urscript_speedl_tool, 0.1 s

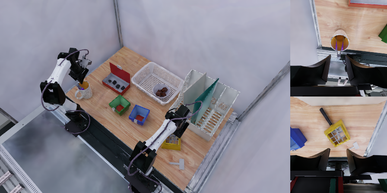R 172 1072 448, 21 94 26, 78 0 -63, 59. L -463 1042 825, 8 97 22, 84 5 -55, 47. Camera 1235, 0 84 55, 100 0 0

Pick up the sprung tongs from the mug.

speedl(in_tool([0.000, 0.000, 0.000, 0.00, 0.00, 0.00]), a=5) # right
rq_move(75) # right
speedl(in_tool([-0.023, -0.010, 0.003, 0.01, -0.04, 0.01]), a=5) # left
rq_move(114) # left
